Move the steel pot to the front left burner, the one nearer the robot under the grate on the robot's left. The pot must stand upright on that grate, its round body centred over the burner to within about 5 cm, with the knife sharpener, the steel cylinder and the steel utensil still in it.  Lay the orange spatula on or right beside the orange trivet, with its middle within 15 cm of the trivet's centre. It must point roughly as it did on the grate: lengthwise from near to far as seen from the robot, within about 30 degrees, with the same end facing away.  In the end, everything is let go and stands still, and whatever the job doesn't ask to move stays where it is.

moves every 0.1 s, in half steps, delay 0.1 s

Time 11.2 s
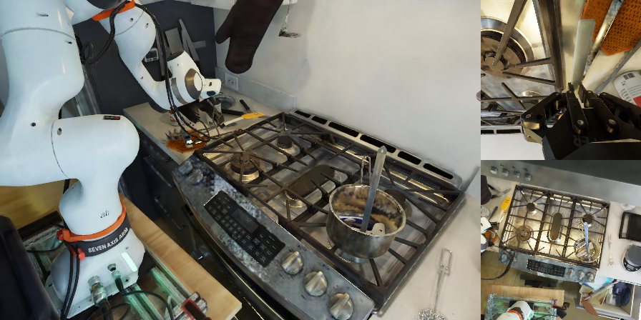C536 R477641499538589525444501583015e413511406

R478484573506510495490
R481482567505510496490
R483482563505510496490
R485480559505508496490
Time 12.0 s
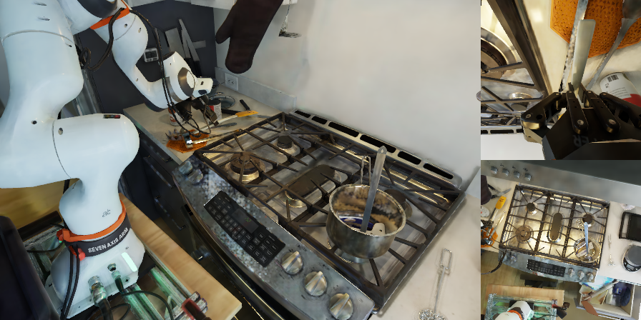C536 R470644509540588524445501584015e407517410

R487478548504508499490
R490478543504506499490
R492476539504506499490
R493476533504506499490
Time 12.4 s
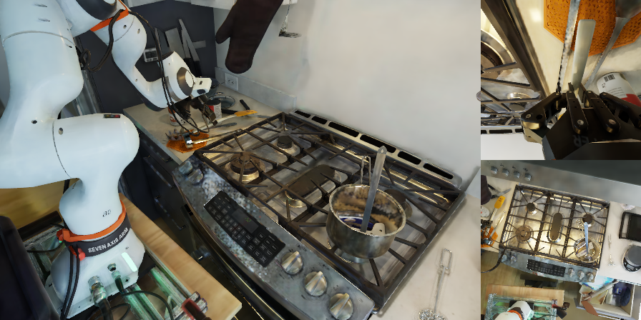C536 R469644511540588524446501584015e406518411

R492476532504506499490
R492476532504506499490
R492476532504506499490
R496478528504506499490
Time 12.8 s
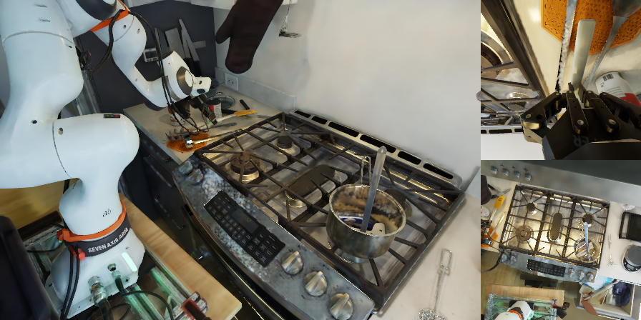C536 R468643512540588525446501584015e406518411

R499486518
R503494508
R506500501
R503502498
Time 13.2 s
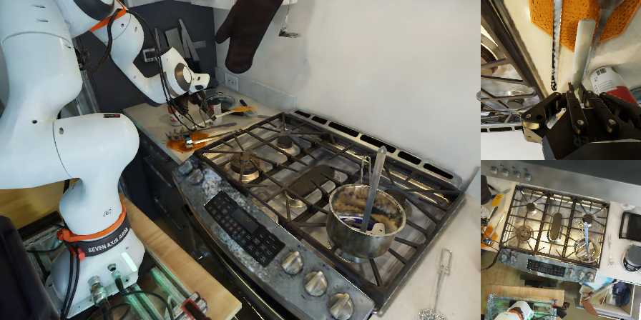C536 R468641515541588525448500586015e405519412

hold
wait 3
R500520500
R500540500
R499558498
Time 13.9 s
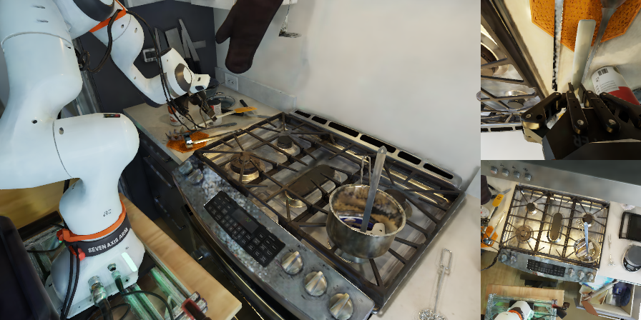C536 R468642515542588525449500586015e404520412

R494570502
R480564497
R467552493502498503490
R472532496
